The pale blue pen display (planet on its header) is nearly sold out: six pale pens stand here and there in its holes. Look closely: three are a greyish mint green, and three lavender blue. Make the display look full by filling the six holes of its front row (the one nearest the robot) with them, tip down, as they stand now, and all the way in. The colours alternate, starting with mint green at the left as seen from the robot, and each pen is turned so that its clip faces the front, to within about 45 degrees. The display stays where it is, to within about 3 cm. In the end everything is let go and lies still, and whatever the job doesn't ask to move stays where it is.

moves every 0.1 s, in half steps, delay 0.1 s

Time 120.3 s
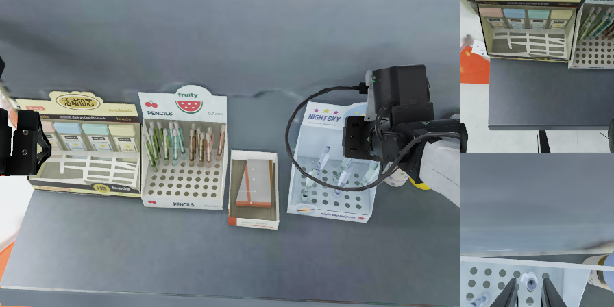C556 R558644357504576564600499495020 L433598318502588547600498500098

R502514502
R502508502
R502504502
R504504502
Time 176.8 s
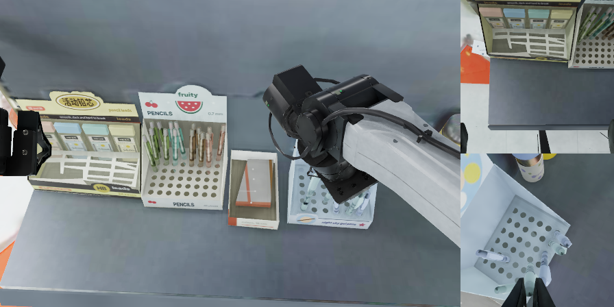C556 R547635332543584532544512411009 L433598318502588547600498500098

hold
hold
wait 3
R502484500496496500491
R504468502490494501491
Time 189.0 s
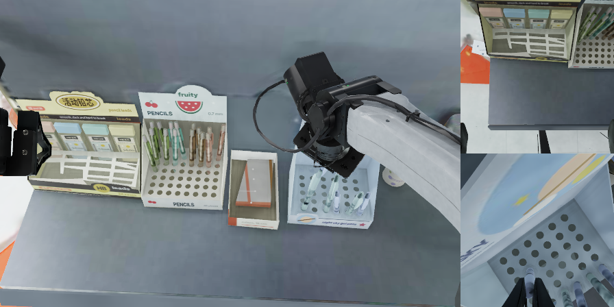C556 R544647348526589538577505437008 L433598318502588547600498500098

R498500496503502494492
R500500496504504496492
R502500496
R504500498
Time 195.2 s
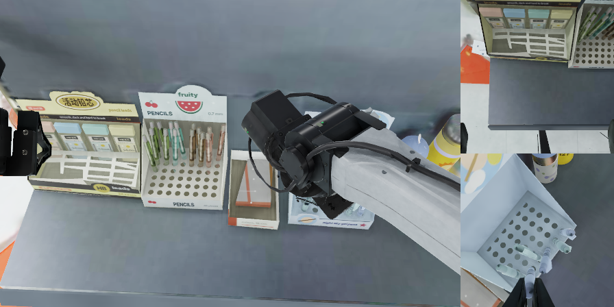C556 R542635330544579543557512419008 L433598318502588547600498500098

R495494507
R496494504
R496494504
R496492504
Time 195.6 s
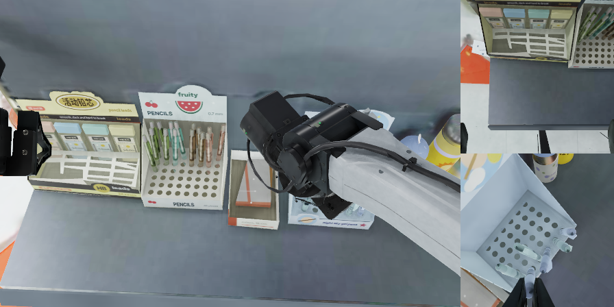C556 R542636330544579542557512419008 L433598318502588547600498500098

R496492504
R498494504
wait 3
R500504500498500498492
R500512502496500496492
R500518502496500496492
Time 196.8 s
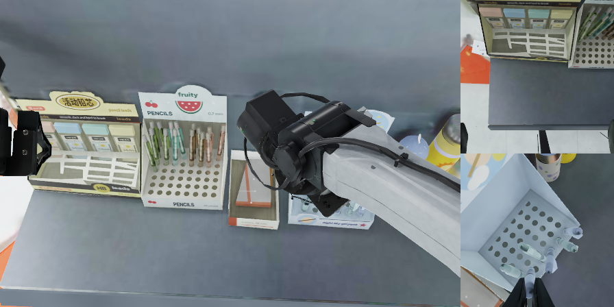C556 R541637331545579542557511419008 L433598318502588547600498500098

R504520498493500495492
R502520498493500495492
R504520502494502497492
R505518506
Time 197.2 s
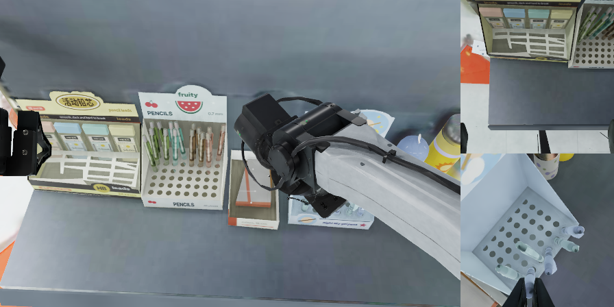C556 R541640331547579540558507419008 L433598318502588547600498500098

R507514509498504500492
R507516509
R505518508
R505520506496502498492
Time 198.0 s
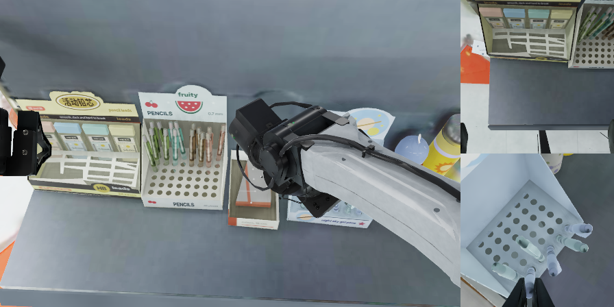C556 R540644333548579539558505418008 L433598318502588547600498500098

R510520499494502497492
R510518497494502497492
R510518497494502497492
R510518497494502497492
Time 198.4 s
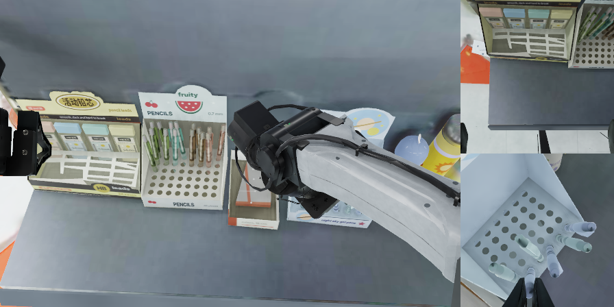C556 R540646333549579537558503418008 L433598318502588547600498500098

R510518497494502497492
R510516497494502497492
R510514497494502497492
R510514497494502497492
R510514495494502499492
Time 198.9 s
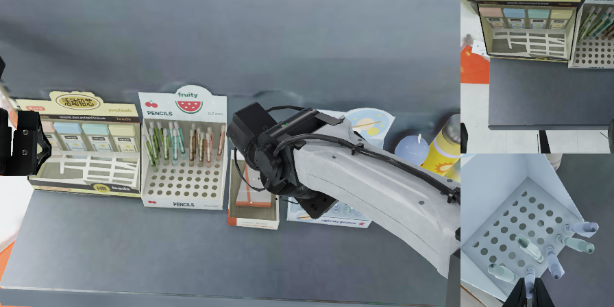C556 R540647333549579537558502418008 L433598318502588547600498500098

R500500500500500500492
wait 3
R502500500500500500514
R502500500500500500509
R502482496502500502506
R499464490507498505500
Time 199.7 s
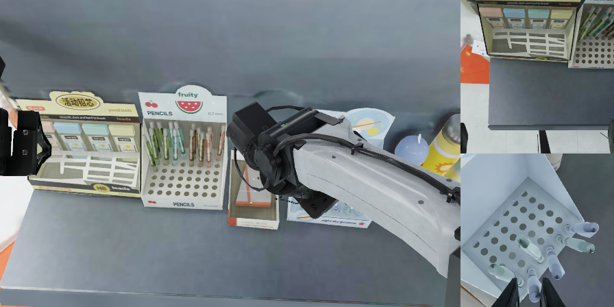C556 R540647333549579537558502418018 L433598318502588547600498500098

R499444488513498509500
R503424488517498514500
R504438498508500515500
R503464508495504515500
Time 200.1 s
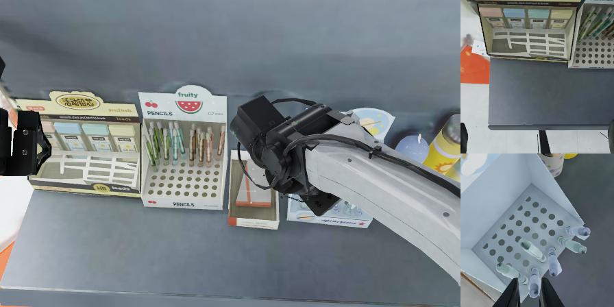C556 R540640333546579541557508419017 L433598318502588547600498500098

R498488516482506518500
R498500520470506521500
R494512521464504526500
R490516519465504528500
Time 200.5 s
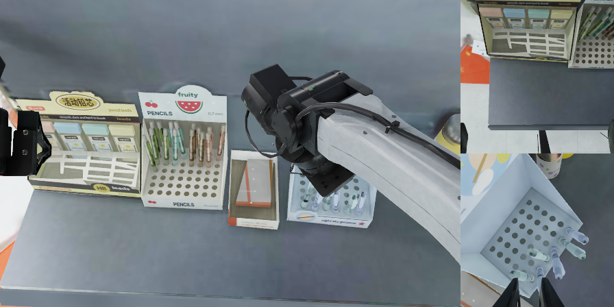C556 R541636336544583534553507415017 L433598318502588547600498500098

R487514507474500523500
R484516504472500523500
R486514501470500523500
R488514503476500520500
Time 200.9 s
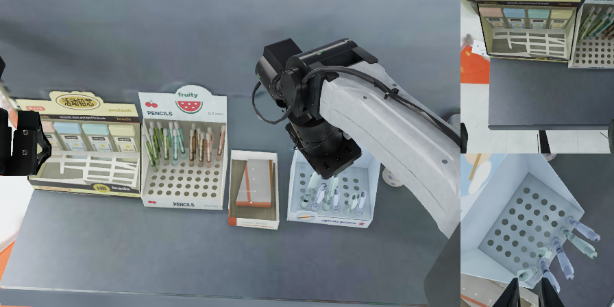C556 R541638340535592519548500412017 L433598318502588547600498500098

R488518497483498514500
R485516493487496509500
R487518495488494505500
R489520495490494503500
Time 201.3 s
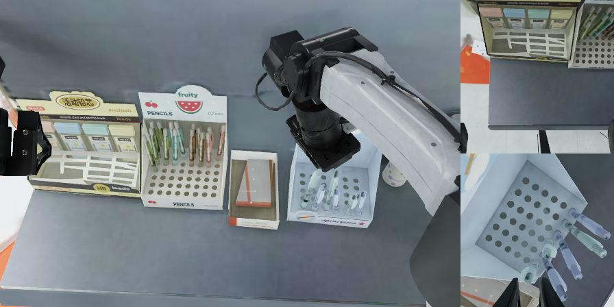C556 R540640341531594512547496412017 L433598318502588547600498500098

R491514495492496503500
R495508492492496503500
R495506492492496503500
R493504493494496505500
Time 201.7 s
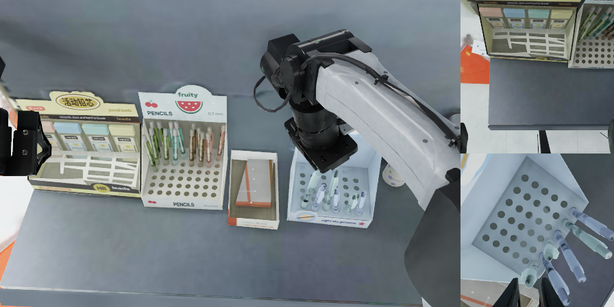C556 R540642341531595510547494412017 L433598318502588547600498500098

R493502493494496505500
R493502493494496505500
R495502494496496502500
R498500496
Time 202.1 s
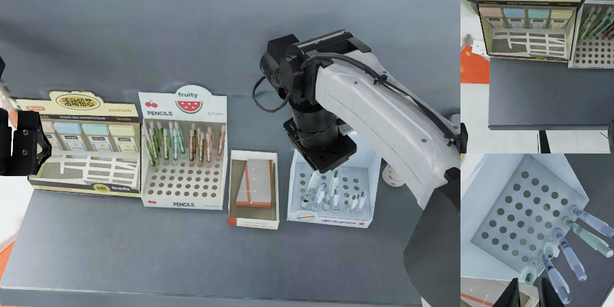C556 R540642341530595509548493413017 L433598318502588547600498500098

hold
hold
hold
hold
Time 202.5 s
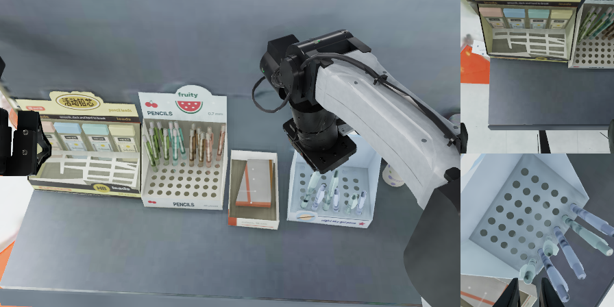C556 R539642340529595508549493413017 L433598318502588547600498500098

R496508498498500498500
R494512499
R494518499496498496500
R494518499
R496518500496500496500
R498520500
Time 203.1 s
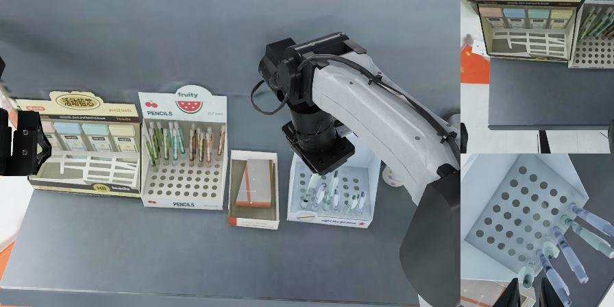C556 R539644340530595506549490413017 L433598318502588547600498500098

R500520502496500496500
R500514500
R500510500
R498504502
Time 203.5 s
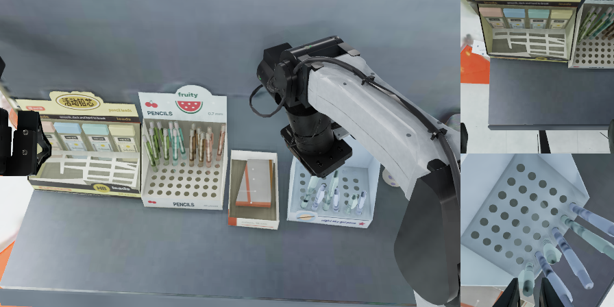C556 R539647340531595504549488414017 L433598318502588547600498500098

hold
hold
hold
hold
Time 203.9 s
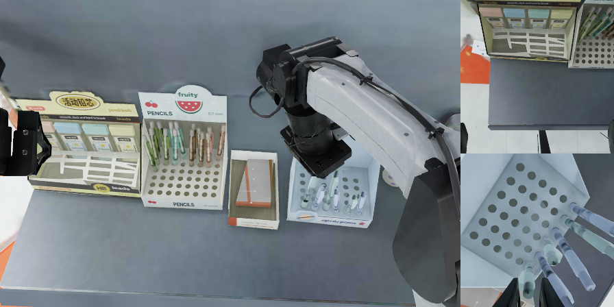C556 R539647340531595504549487414017 L433598318502588547600498500098

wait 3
R500500500500500500482
R502500498500500500482
R498492498506500499491
R496486498512500499491
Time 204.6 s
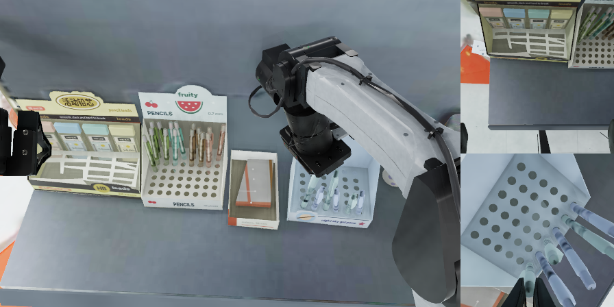C556 R539647340531595504549487414009 L433598318502588547600498500098

R493484491516500494491
R494484484519502492491
R498484484518504494491
R500488484516506494491
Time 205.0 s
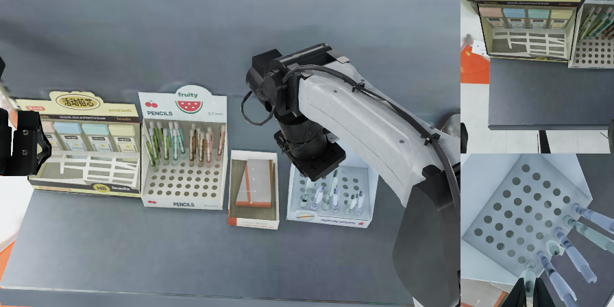C556 R537647340535593510551490414009 L433598318502588547600498500098

R500492482513506493491
R502492484512506495491
R505492487508506497491
R507494489506506499491
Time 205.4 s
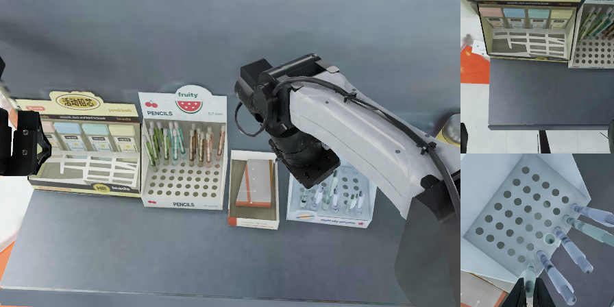C556 R536646338539591514550492414009 L433598318502588547600498500098

R507494491504506502491
R507494491504504502491
R507494491
R507494493
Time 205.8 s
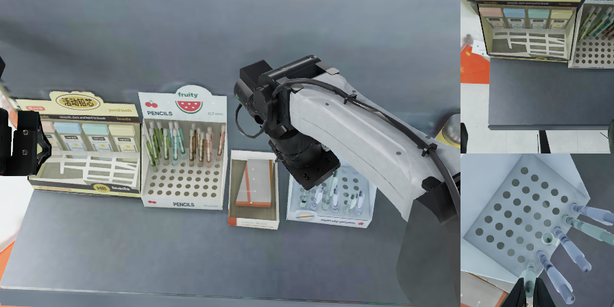C556 R536646338539591515549493413009 L433598318502588547600498500098

R506494495
R504494498
R504496500
R502498500
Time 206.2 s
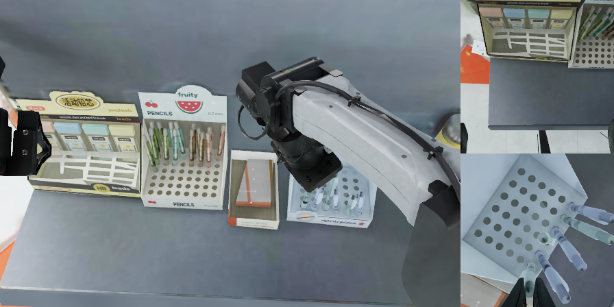C556 R537646337539591516548494413009 L433598318502588547600498500098

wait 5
R500496500
R502492498
R506480497504502502491
R510470497506502503491
R512460495509502505491
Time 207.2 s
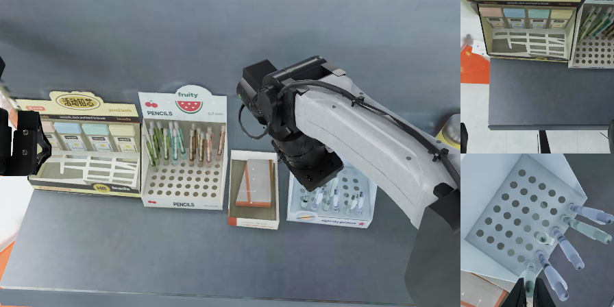C556 R537645337539591516548495413009 L433598318502588547600498500098

R513456491509502505491
R517454488509502505491
R519456486506502503491
R519458486506502503491
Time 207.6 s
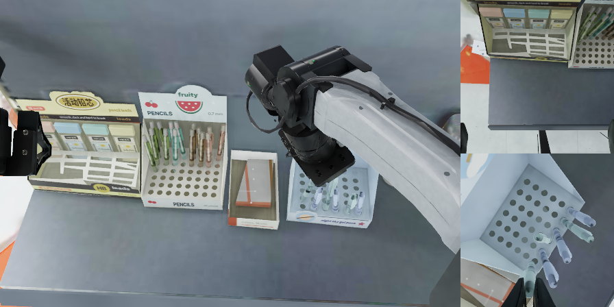C556 R538636336535591524548505412009 L433598318502588547600498500098

R517460486506502503491
R511466489504494502491
R505472493504484498491
R502482496503468494491
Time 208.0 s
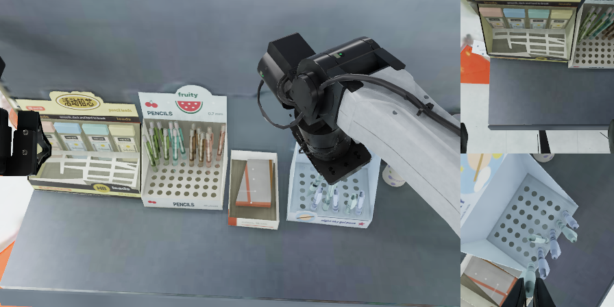C556 R540629334532591527547510412009 L433598318502588547600498500098

R500490500503456492491
R498492502503450490491
R496494502503446488491
R494496503503444488491
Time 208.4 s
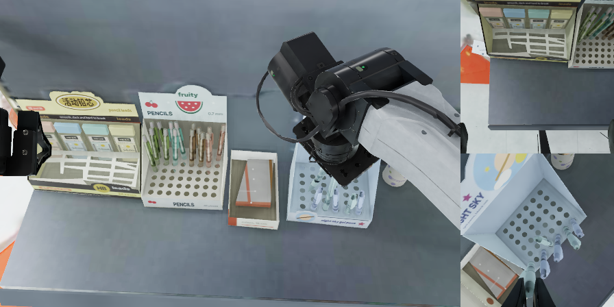C556 R540626334527588538562514423009 L433598318502588547600498500098

R492500501503442486491
R490500501501440486491
R488502501501440486491
R484504502501440488491
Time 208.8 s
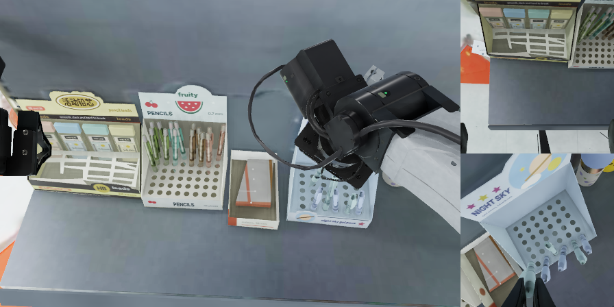C556 R540624335521585549579515440009 L433598318502588547600498500098

R486506501499440488491
R484508502499440488491
R482508502499440488491
R482508500501438488491
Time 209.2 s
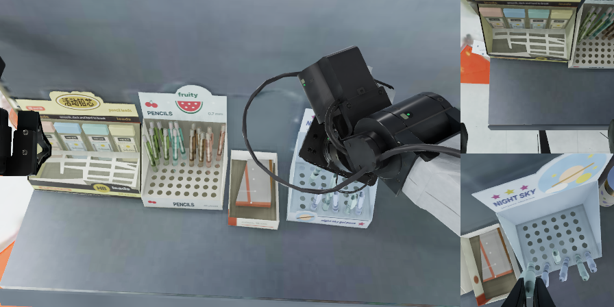C556 R539624335511582557592513464009 L433598318502588547600498500098

R480508500501438490491
R480508498501438490491
R478508498501438490491
R478510498501438490491
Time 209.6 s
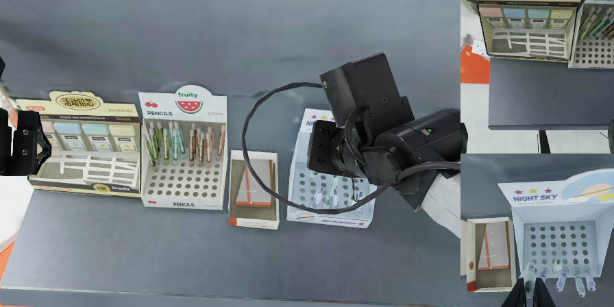C556 R538624336498579561599508492009 L433598318502588547600498500098

R478508498503436490491
R478508496503436490491
R475506494503436490491
R475506492503436492491
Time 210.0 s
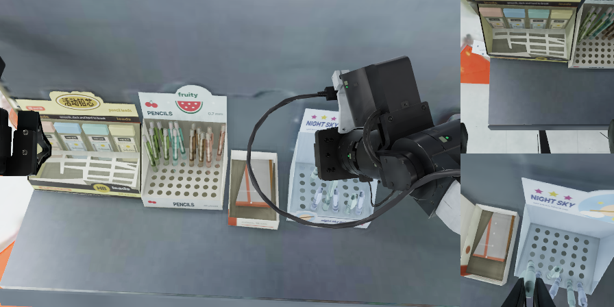C556 R538624336487578561598502518009 L433598318502588547600498500098

R475506492505434491491
R475506492505434491491
R475506490505434491491
R475506490505434493491
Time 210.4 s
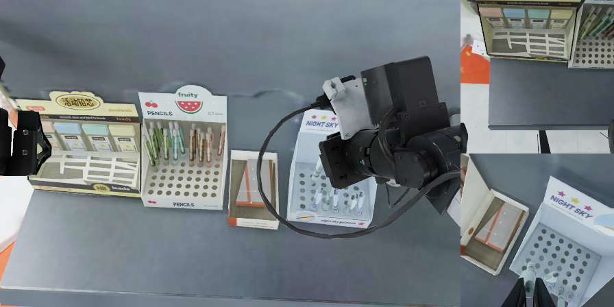C556 R537625335476578558590496543009 L433598318502588547600498500098

R477508488503434494491
R477510486503434492491
R475510488503434494491
R475508492503434494491
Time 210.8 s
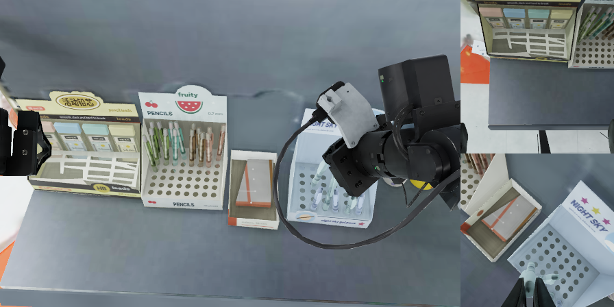C556 R537626333466579551575490566009 L433598318502588547600498500098

R476504496505436493491
R474494501510436495491
R476492502510436497491
R476496502508436497491
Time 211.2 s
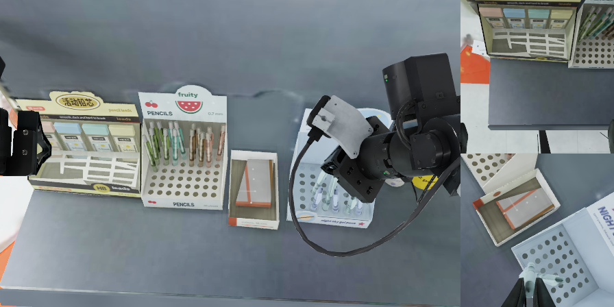C556 R536628330459581541553486583009 L433598318502588547600498500098

R476500502508436497491
R476506502508436497491
R476510502508438499491
R478506506506452501491
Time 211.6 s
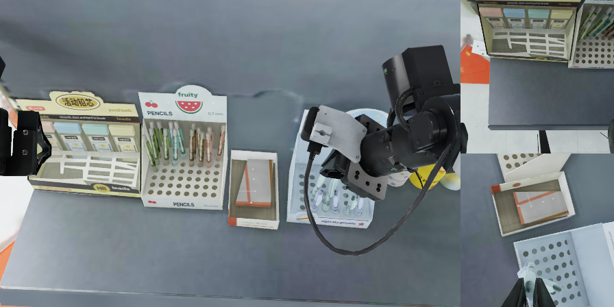C556 R536630329454584529528482594009 L433598318502588547600498500098

R481506508502468504491
R483506510499480506491
R483508512497488508491
R483510512495490509491
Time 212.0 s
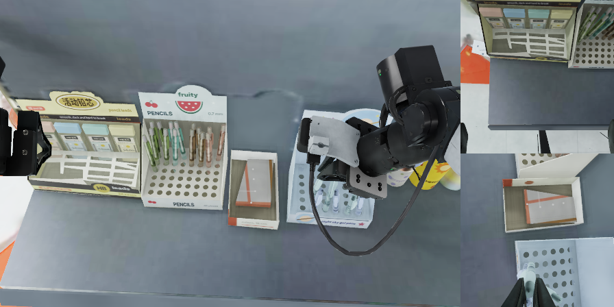C556 R535632329453585524514480597009 L433598318502588547600498500098

R483510512493492509491
R485506512495494509491
R485500512495494509491
R485496510497494510491
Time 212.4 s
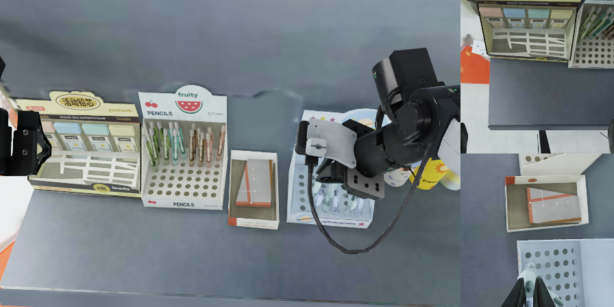C556 R535635329453585521513483598009 L433598318502588547600498500098

R485496512497494510491
R485496510499494510491
R485496510499494510491
R487496507499496508491
R491494507499498506491
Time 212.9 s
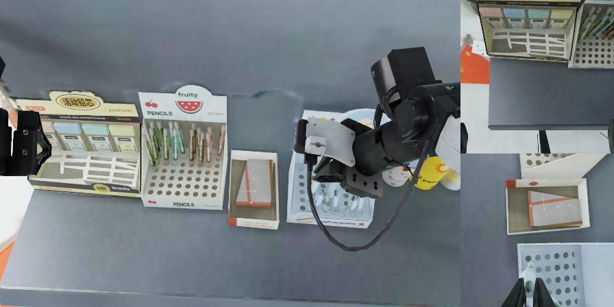C556 R534635330451585520512484598009 L433598318502588547600498500098

R494496505
hold
hold
hold
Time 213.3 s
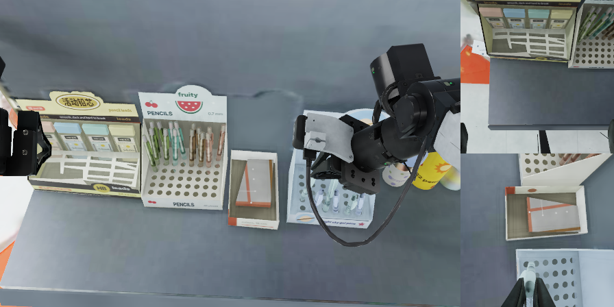C556 R533634331448583519511484598009 L433598318502588547600498500098

hold
R504502500
R506502499
R506506499498502498491
R504512500496502498491
R502512500
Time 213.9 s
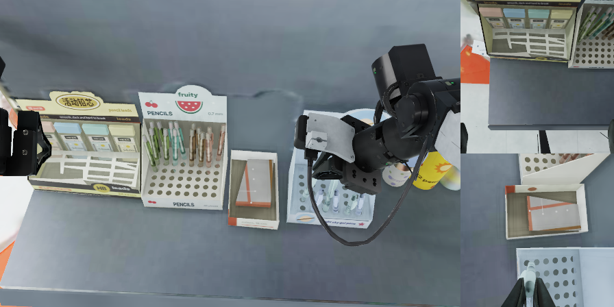C556 R534634331448583519512485598009 L433598318502588547600498500098

R502510500
R502506500
R502504498
R502504498
R502504500
R502504500
R502504498
R502504500
R502504498
R502504498
R502504498
R502504498
R502504498
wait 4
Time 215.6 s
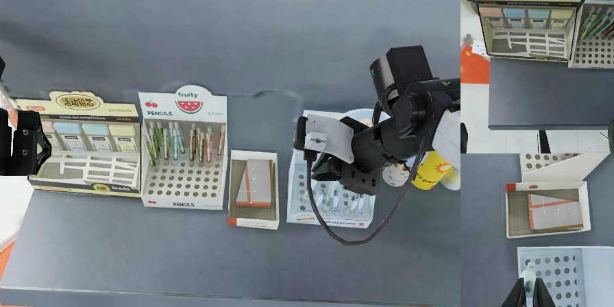C556 R534636331449584518512486598009 L433598318502588547600498500098

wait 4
R500502502
R500508504498500500491
R500512504
R500518504494500499491
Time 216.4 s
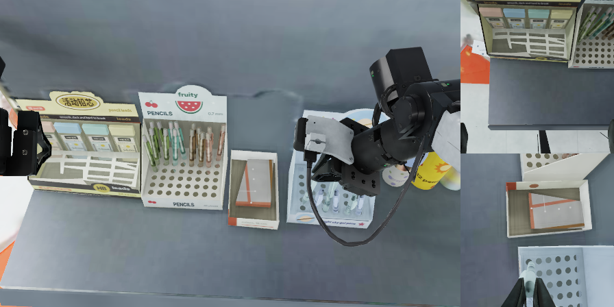C556 R534636331449584518512486598009 L433598318502588547600498500098

R498522502492500499491
R498522502492500499491
R499518506
R499516512
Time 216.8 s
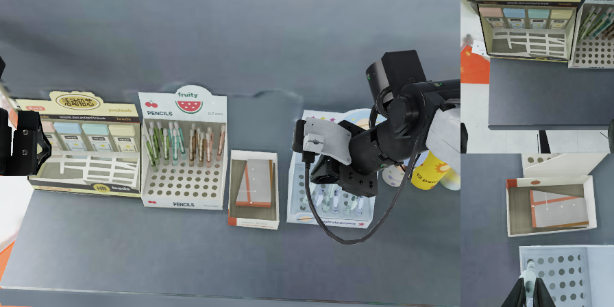C556 R534639331449585515512489599009 L433598318502588547600498500098

R500514516500500500491
R499508512
R499508510
R499512510498500500491
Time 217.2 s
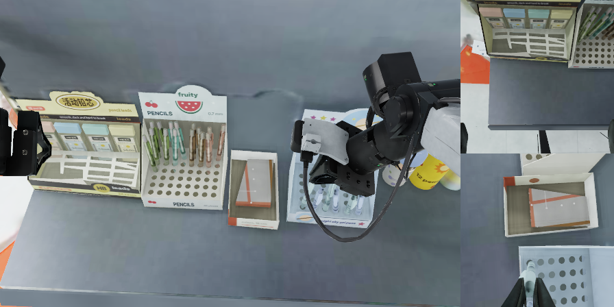C556 R534641332450585515512490599009 L433598318502588547600498500098

R499518510
R499520508496498500491
R499518506496498500491
R498518504496498498491
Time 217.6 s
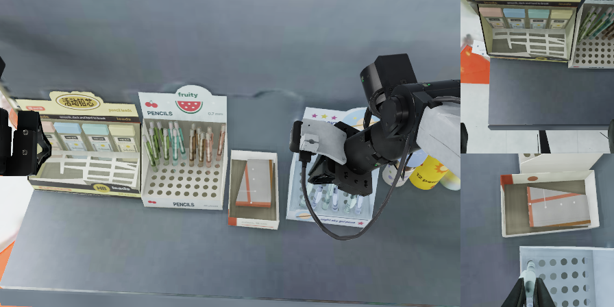C556 R534643333450585514513491599009 L433598318502588547600498500098

R498516504
R498514504496498500491
R498514502
R498514502496498500491
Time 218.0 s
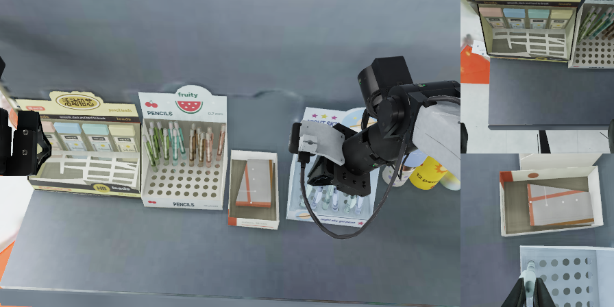C556 R534645334450586513513493599009 L433598318502588547600498500098

R498512502496498500491
R498514502
R498512500
R498512500
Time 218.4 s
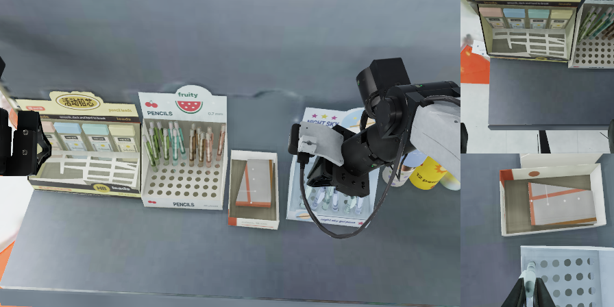C556 R534646334450586512513494599009 L433598318502588547600498500098

R498512500
R498512500
R498512500
R500500500500500500491
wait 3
R500500500500500500514
R500500500500500500508
R502482496504500500505
R501464492510500501500
R503442488516500502500
